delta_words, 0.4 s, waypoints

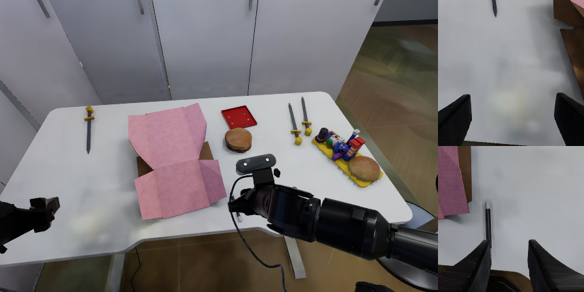R 83 479 259, -8 83 55, 98 -5 20, 30. L -349 391 187, -14 70 70, 98 1 19, 69. Camera 607, 0 76 65, 100 0 0

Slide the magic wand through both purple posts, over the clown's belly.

R left 22 down 53 near 23 ccw 3 tipleft 3 close 1 L right 0 tipaway 0 open 1
